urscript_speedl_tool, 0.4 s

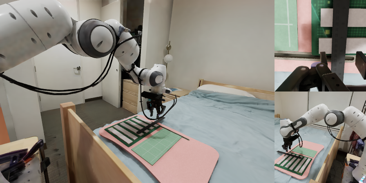R 144 366 757, 1 100 0, -75 1 66, 45. Camera 458, 2 26 97, 100 -7 0

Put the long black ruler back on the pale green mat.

speedl(in_tool([0.000, 0.001, 0.001, 0.00, 0.00, 0.00]), a=5)
rq_move(124)
